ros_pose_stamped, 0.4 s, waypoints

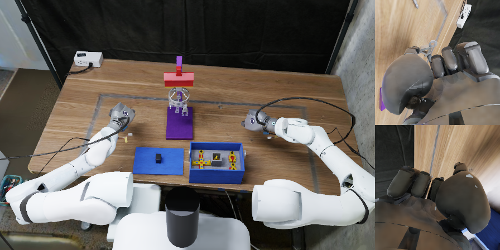R 557 -243 107, 48 -14 -86, -43 -90 -9, 44, tips 7 -133 240, 12 -191 244, 17 -136 140, 37 -141 133, 51 -143 120. L 537 333 97, 48 30 -82, 87 -22 44, 27, tips -36 145 237, -35 180 238, -8 145 143, 13 145 141, 30 153 122. Camera -339 -14 1292, 59 5 -81, 9 -100 1
right_pose: {position: {x: 0.5572, y: -0.2432, z: 0.1068}, orientation: {x: 0.939, y: -0.223, z: 0.260, w: 0.013}}
right_gripper: {position: 0.0440}
right_thumb: {thumb_x: 0.0075, thumb_y: -0.1331, thumb_z: 0.2404}
right_index: {index_x: 0.0119, index_y: -0.1906, index_z: 0.2439}
right_middle: {middle_x: 0.0169, middle_y: -0.1360, middle_z: 0.1397}
right_ring: {ring_x: 0.0366, ring_y: -0.1405, ring_z: 0.1326}
right_little: {little_x: 0.0510, little_y: -0.1430, little_z: 0.1198}
left_pose: {position: {x: 0.5371, y: 0.3329, z: 0.0973}, orientation: {x: 0.722, y: 0.625, z: 0.295, w: 0.047}}
left_gripper: {position: 0.0266}
left_thumb: {thumb_x: -0.0364, thumb_y: 0.1451, thumb_z: 0.2370}
left_index: {index_x: -0.0347, index_y: 0.1799, index_z: 0.2381}
left_middle: {middle_x: -0.0079, middle_y: 0.1447, middle_z: 0.1427}
left_ring: {ring_x: 0.0125, ring_y: 0.1447, ring_z: 0.1407}
left_little: {little_x: 0.0297, little_y: 0.1527, little_z: 0.1221}

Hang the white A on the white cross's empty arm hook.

right_pose: {position: {x: 0.5757, y: -0.3998, z: 0.0702}, orientation: {x: 0.928, y: -0.363, z: 0.081, w: 0.033}}
right_gripper: {position: 0.0461}
right_thumb: {thumb_x: 0.0076, thumb_y: -0.1333, thumb_z: 0.2404}
right_index: {index_x: 0.0120, index_y: -0.1903, index_z: 0.2439}
right_middle: {middle_x: 0.0168, middle_y: -0.1360, middle_z: 0.1396}
left_pose: {position: {x: 0.5185, y: 0.2368, z: 0.1225}, orientation: {x: 0.795, y: 0.432, z: 0.426, w: 0.020}}
left_gripper: {position: 0.0000}
left_index: {index_x: -0.0347, index_y: 0.1798, index_z: 0.2381}
left_ring: {ring_x: 0.0126, ring_y: 0.1447, ring_z: 0.1408}
